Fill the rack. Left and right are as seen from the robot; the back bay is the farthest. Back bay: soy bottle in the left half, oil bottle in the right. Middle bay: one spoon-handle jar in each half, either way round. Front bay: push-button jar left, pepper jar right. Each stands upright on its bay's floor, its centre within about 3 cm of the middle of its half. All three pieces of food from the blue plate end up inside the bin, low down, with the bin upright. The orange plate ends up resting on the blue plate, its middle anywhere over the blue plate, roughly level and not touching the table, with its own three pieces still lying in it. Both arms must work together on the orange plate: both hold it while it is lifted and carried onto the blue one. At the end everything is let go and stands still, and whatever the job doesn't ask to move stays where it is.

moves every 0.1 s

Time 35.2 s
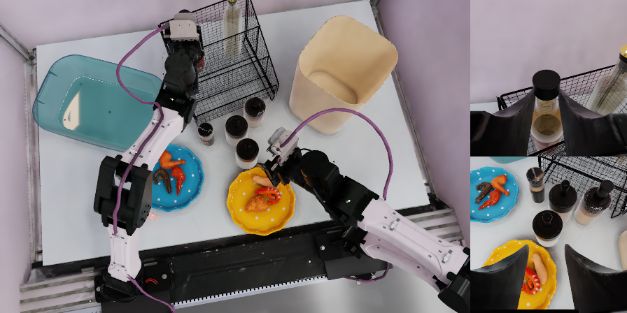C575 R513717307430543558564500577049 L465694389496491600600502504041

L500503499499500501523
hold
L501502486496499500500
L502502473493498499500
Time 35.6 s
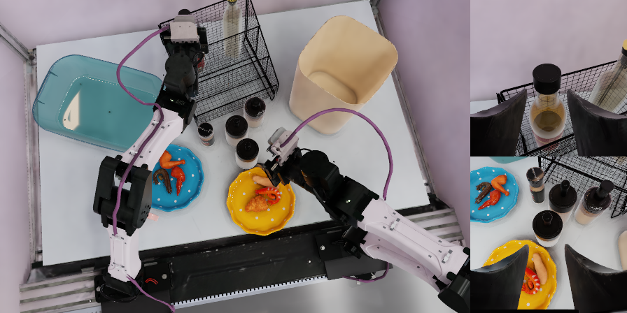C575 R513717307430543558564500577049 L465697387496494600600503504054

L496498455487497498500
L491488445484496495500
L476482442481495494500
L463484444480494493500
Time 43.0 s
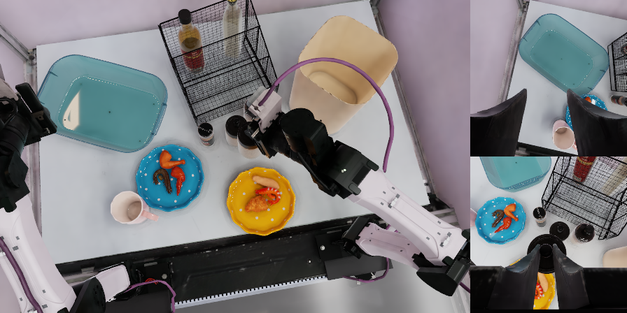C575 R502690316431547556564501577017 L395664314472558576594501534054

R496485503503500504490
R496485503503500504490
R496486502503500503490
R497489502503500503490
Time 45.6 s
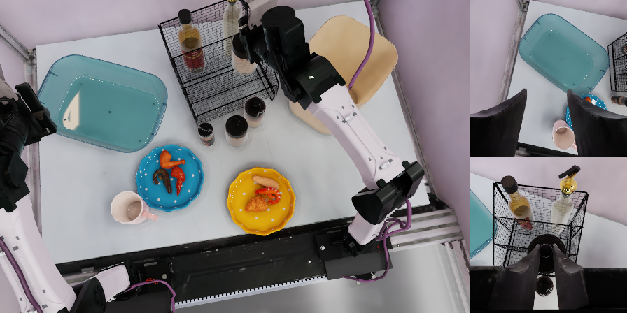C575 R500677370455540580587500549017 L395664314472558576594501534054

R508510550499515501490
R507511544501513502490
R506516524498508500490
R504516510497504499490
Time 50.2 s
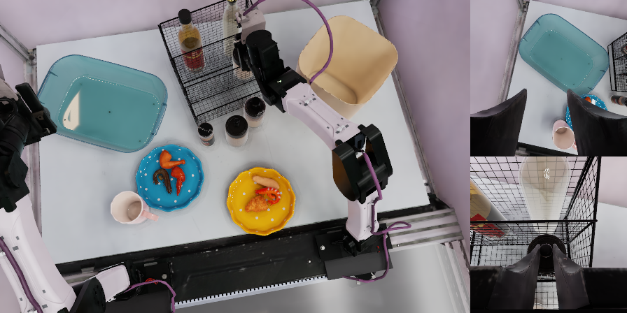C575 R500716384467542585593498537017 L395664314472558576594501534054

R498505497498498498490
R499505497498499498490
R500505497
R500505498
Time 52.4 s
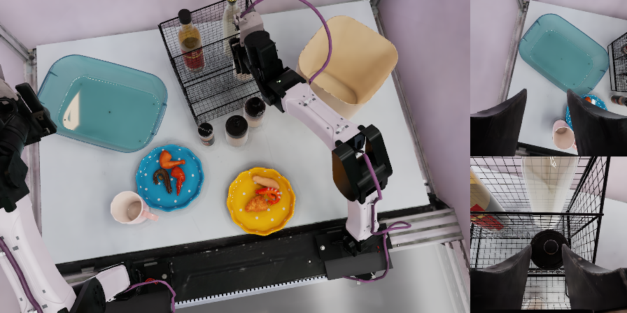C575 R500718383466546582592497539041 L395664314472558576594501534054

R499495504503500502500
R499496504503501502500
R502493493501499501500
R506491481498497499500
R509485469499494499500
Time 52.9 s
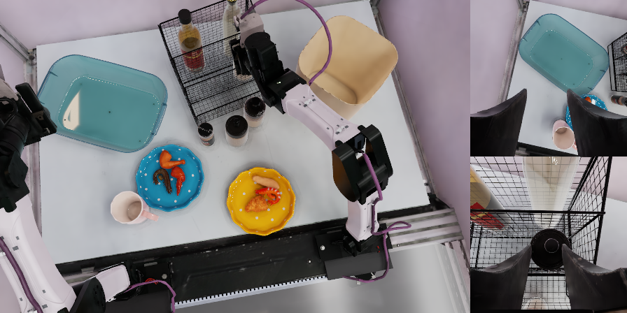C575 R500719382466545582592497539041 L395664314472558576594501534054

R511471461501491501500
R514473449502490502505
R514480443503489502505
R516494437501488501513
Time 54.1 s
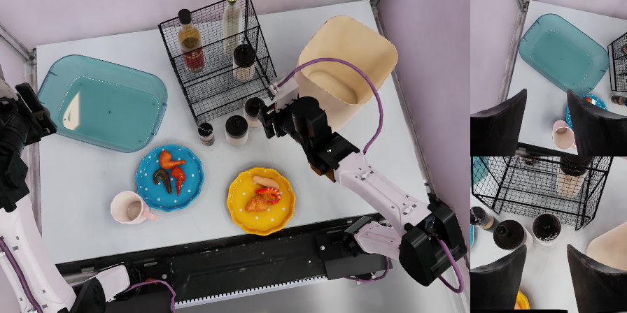C575 R516717338448547571581502558055 L395664314472558576594501534054

R503503496
R503503496
R503504496
R503504496
R503503496
R503503496
R502503496
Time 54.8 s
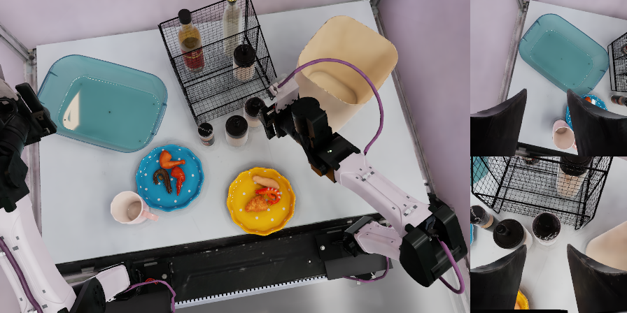C575 R516716338448547571581501559055 L395664314472558576594501534054

R502503497
R501503498
R500502499
hold
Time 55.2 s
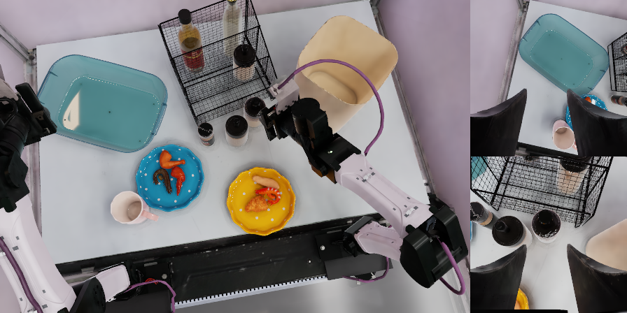C575 R517717337448548571581501559055 L395664314472558576594501534054

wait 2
R490499512503500502500
R481497523505499504500
R474506533506499504500
R470511539506499504500
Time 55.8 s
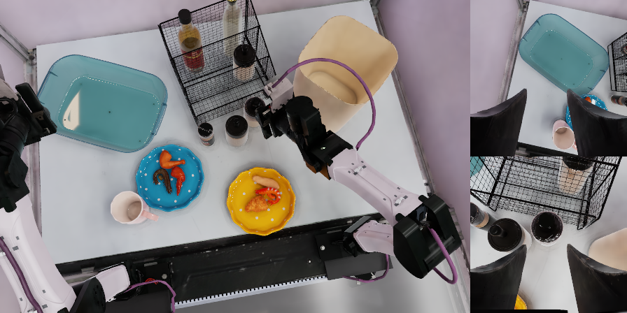C575 R514723340449550570581500559055 L395664314472558576594501534054

R472505537506500505500
R475495534507500505500
R482491524506500505500
R488494517504500503500
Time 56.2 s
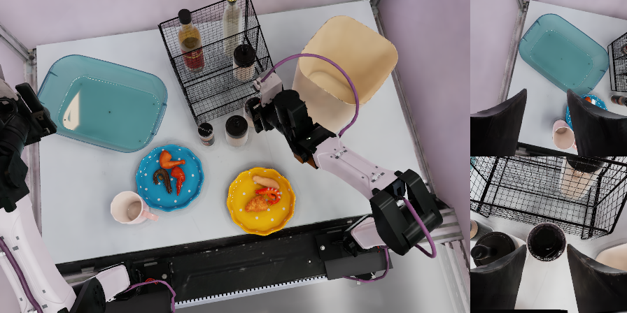C575 R510729346449551569581500559055 L395664314472558576594501534054

R491494512503500503500
R492493510502500502500
R492491510503500503500
R493491510503500503500
R493491510503500503500
R493491510503500503500
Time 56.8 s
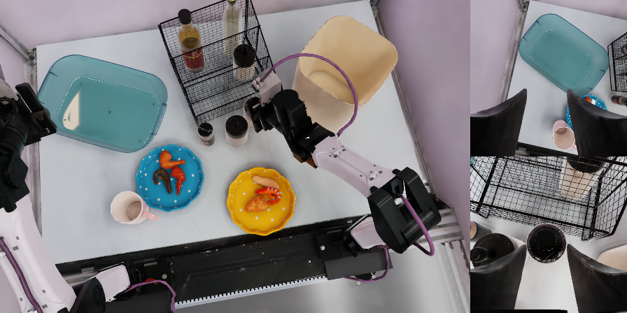C575 R509730346449551569581500559055 L395664314472558576594501534054

R493491509503500503500
R495492508502500502500
R497493504
R499496502
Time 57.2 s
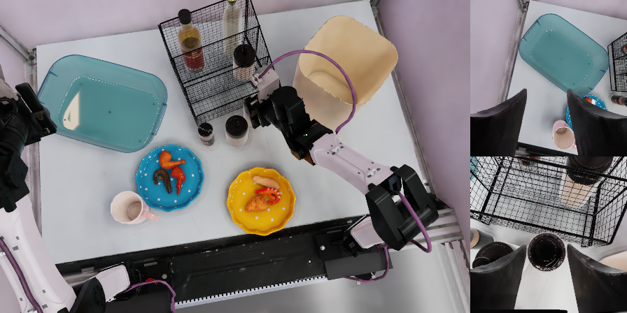C575 R507728349448548570580500559056 L395664314472558576594501534054

hold
hold
hold
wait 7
R501501499500500500460
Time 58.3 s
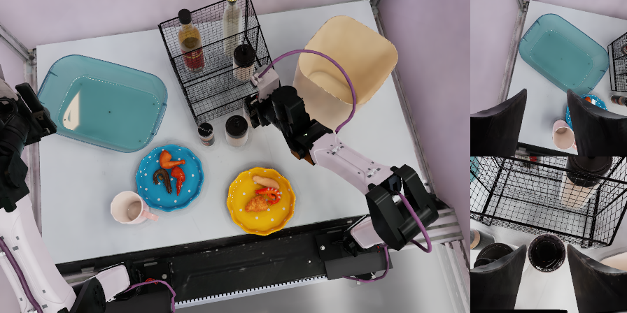C575 R507727349447548570580500560050 L395664314472558576594501534054

R500501499500500500460
R500501499500500500460
R500501499500500500477
R501501499500500500477
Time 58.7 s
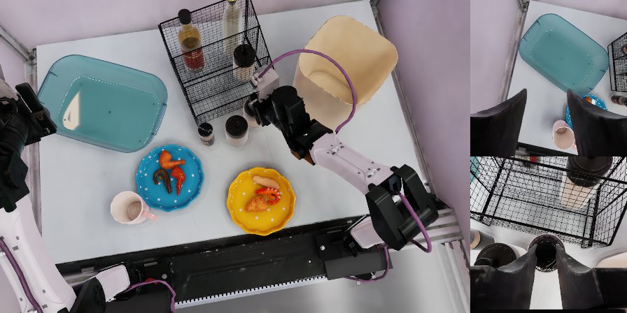C575 R507727349447548570580500560024 L395664314472558576594501534054

R501501499500500500477
R501480500502500501490
R500460500504500503490
R505448494502500501490
R509436490501500501490
R510422489502500502490
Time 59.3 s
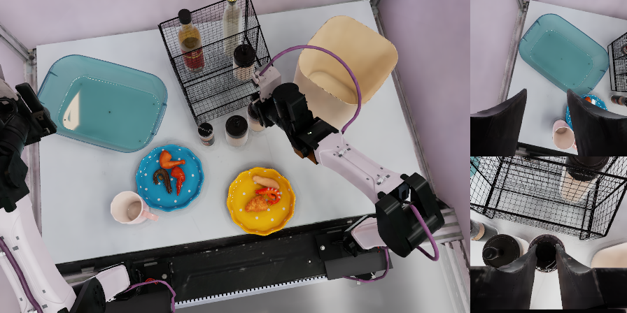C575 R509724346449553568580501560024 L395664314472558576594501534054

R510416489503500502490
R508425490504500502490
R508438491503500502490
R504458496503500502490
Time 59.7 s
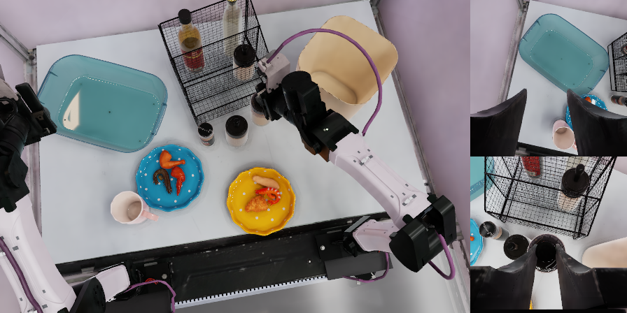C575 R511704343449552568580501560024 L395664314472558576594501534054

R501469500504500503490
R499474503505500504490
R498472505507500504490
R497471506507500505490
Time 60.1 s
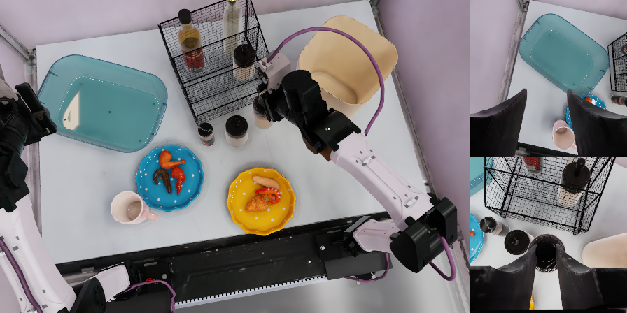C575 R512705342450555567580501560024 L395664314472558576594501534054

R497470506508500505490
R497470506508500505490
R497470506508500505490
R497471506507500505490
R497475505507500505490
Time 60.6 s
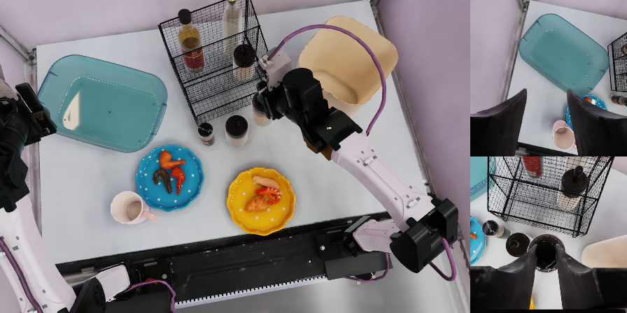C575 R511701343449552568580501560024 L395664314472558576594501534054

R498482504505500503490
R499490502503500502490
R499497502
R500501502
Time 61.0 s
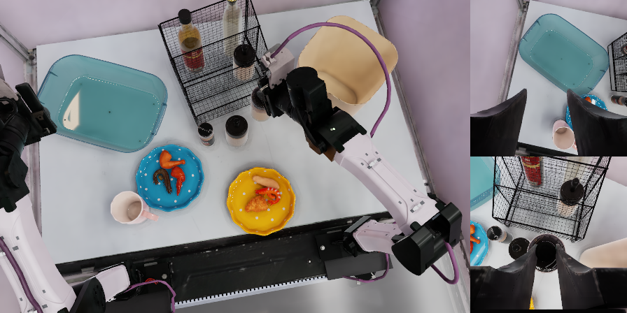C575 R511697343447548570580501560024 L395664314472558576594501534054

R500501502
R500502501
R500502501
R499503500
R499503500
R499503500
R500503500
R500503500
R493497504497501501490
R486491508494502502490
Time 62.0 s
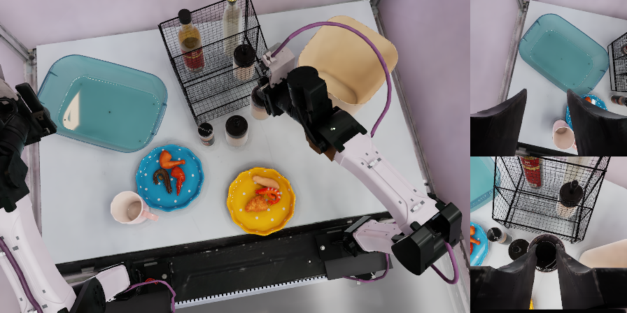C575 R511696343447548570580501560024 L395664314472558576594501534054

R470484517495503502490
R458483523495504500490
R442492519496504500490
R430503513496503500490
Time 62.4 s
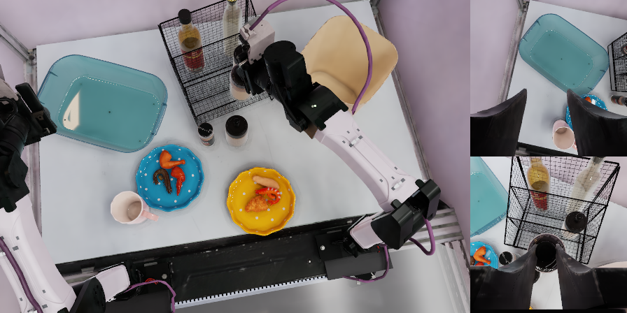C575 R499686352446544571580503559024 L395664314472558576594501534054

R435514507497503500490
R444519505498503501490
R471524502497504498490
R490522502497504497490
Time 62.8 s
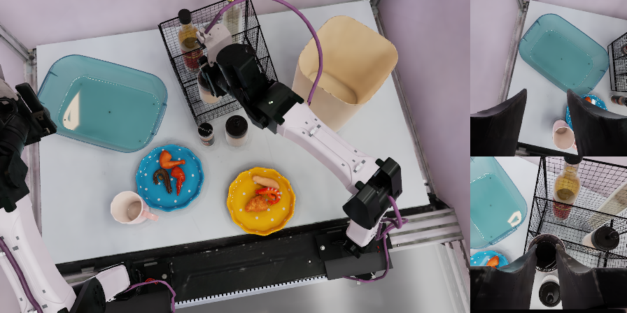C575 R478693353443546568578503562024 L395664314472558576594501534054

R500512502498504498490
R503505502499504499490
R502504502499504499490
R502504502499504499490
R502504502499504499490
R502504502499504500490
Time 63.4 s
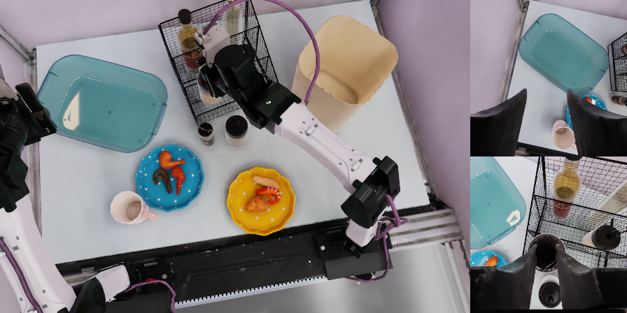C575 R478694353444547569579503562024 L395664314472558576594501534054

R502504501499503500490
R501504501
R500504500
R500504499
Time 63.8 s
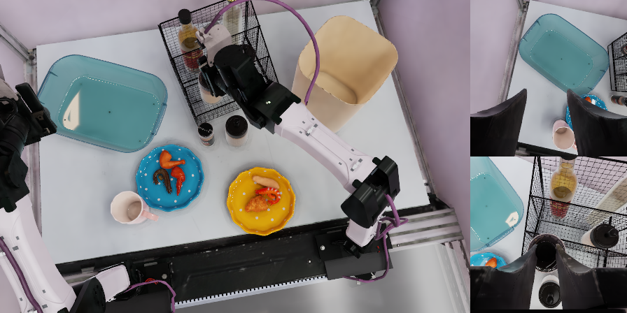C575 R479694354446547570580503559024 L395664314472558576594501534054

R499504499
R499502499
R499502499
R499502499
R500502499
R500502499
R500502499
R500502499
R500502499
R500502499
R500502499
R496510502501500498490
R493517505502500497490
R493521505502500498490
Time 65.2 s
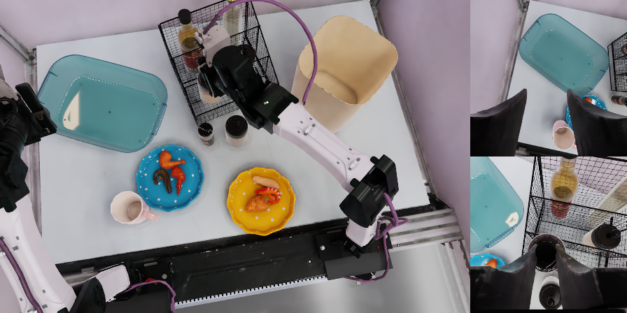C575 R478696354446547570580503559024 L395664314472558576594501534054

R495522504502500499490
R498523504
R498520505503500501490
R498527505504500502490
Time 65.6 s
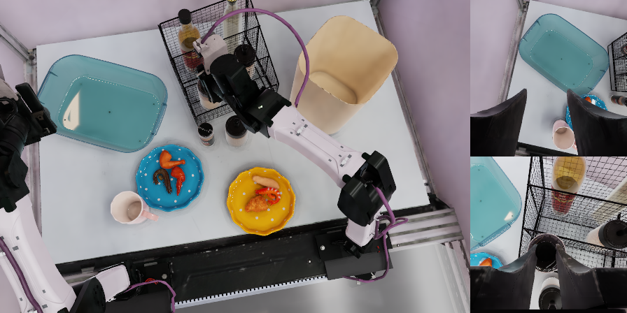C575 R477704354447548569580503560024 L395664314472558576594501534054

R498536505504500502490
R500538503502500500490
R500531503
R499515504502500500490
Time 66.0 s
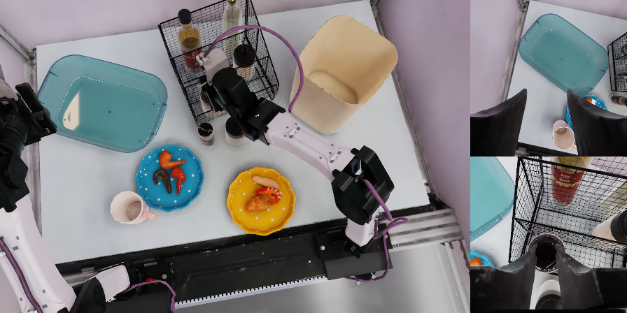C575 R477717354447549569580502560024 L395664314472558576594501534054

R501505503
R502503502
R502504501
R502503501
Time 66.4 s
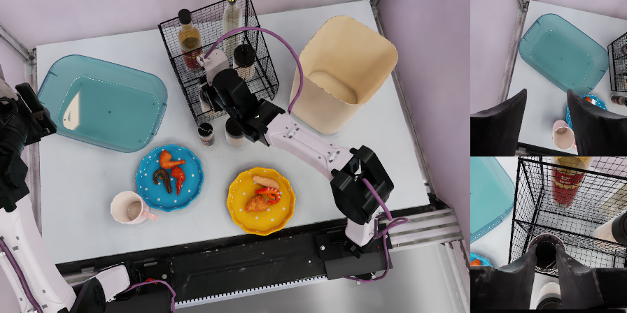C575 R477717354446547570580503560024 L395664314472558576594501534054

R502503501
R502503501
R502504501
R502504501
R502503501
R503503500
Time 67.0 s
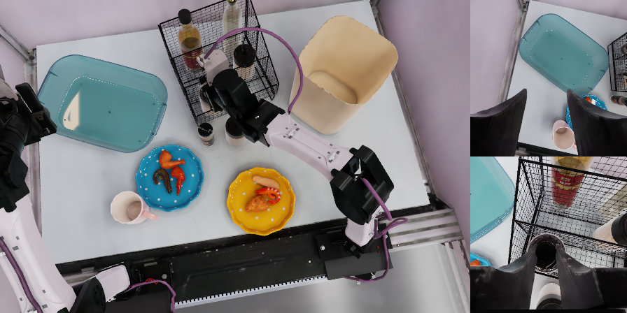C575 R477717355446547570580502560024 L395664314472558576594501534054

R503503500
R502503500
R502503500
R502503500
R502503500499501498527
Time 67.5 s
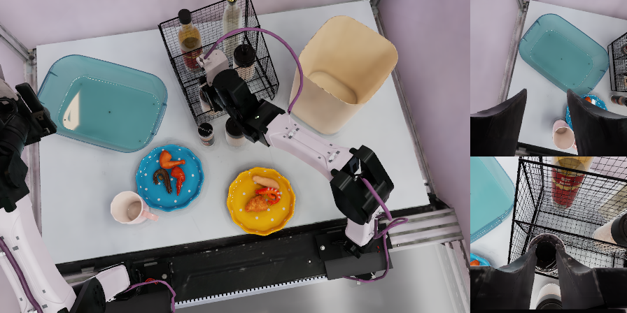C575 R477717355446547570580502560025 L395664314472558576594501534054

R502503499499501498527
R502503499499501498525
R502504499
R501504498
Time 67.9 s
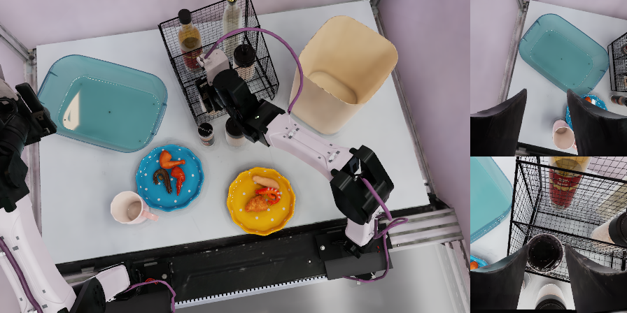C575 R477717355447546571581501559050 L395664314472558576594501534054

R500504498
R500503498
R507499488497498498500
R513494479496497496500
R518478472500495500500
R521460465505492505500
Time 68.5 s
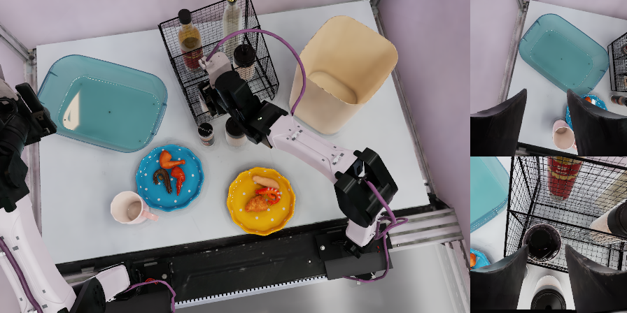C575 R481717351448550570580500560050 L395664314472558576594501534054

R525462460508490509500
R526471459509489510500
R526489461509490510500
R526501464508490508500
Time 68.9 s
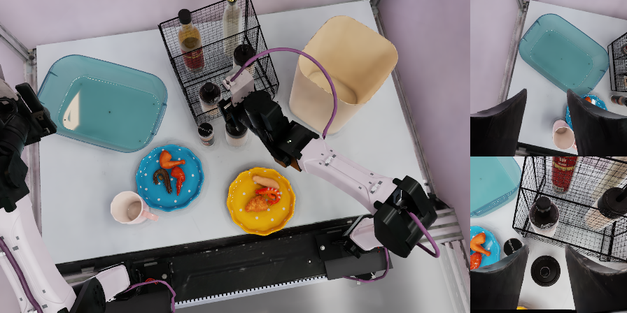C575 R491712339441543569576500565050 L395664314472558576594501534054

R526505465508491508500
R527503465509491509500
R527501467509492510500
R526501469509492509500
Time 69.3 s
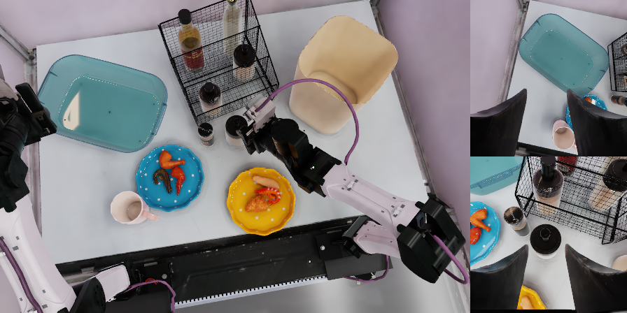C575 R502717327436538567572500570050 L395664314472558576594501534054

R517500478506495507500
R510501486503497505500
R503498494502498504500
R500499497501498503500
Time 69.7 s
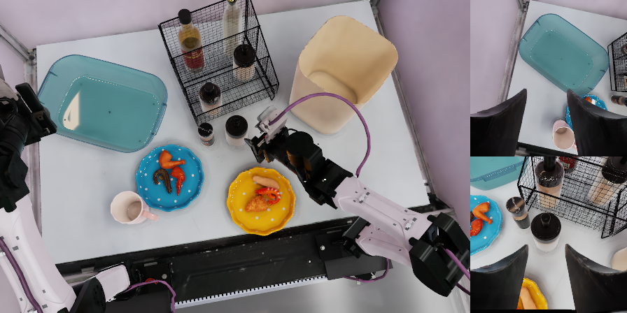C575 R506718323434534567571500571050 L395664314472558576594501534054

R500499497501498502500
R500498497501498503500
R500498497501498503500
R500498497501498503500
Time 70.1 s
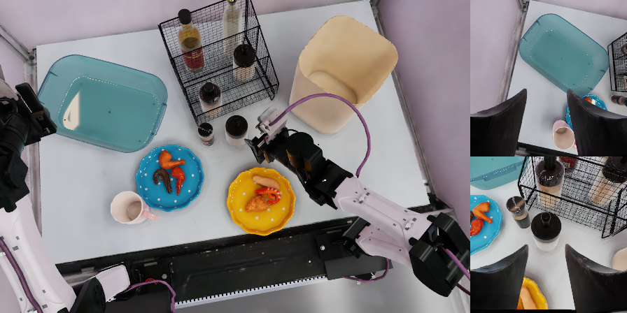C575 R506719323433534566570500571050 L395664314472558576594501534054

R500498498
R499497499
R499498500
hold
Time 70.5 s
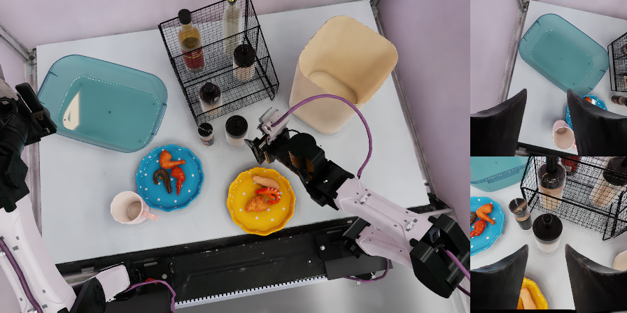C575 R506718322432532566569500572050 L395664314472558576594501534054

hold
hold
hold
R490496510502500502500
R479492521504500504500
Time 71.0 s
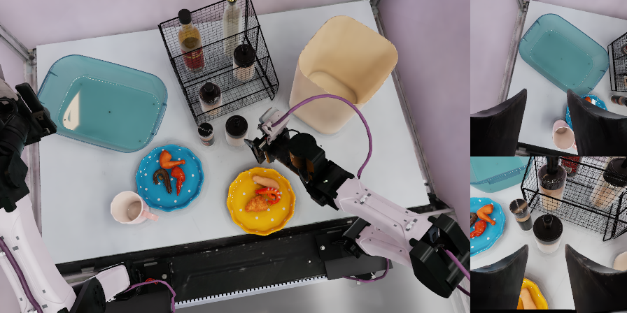C575 R505718323431531566569501572050 L395664314472558576594501534054

R471499530504500504500
R465503535504500504500
R468498532504500504500
R473494526504500504500
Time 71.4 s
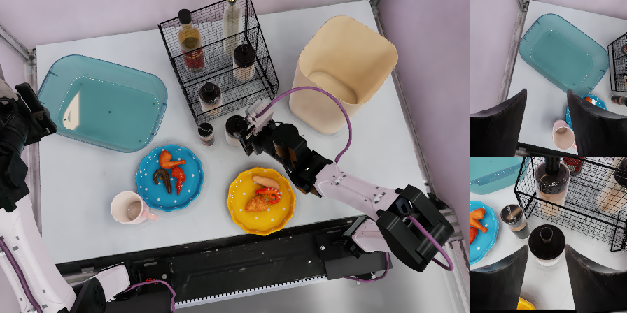C575 R498725330432533565569501572050 L395664314472558576594501534054

R482494517503500503500
R489499511501500501500
R492500507
R493498506
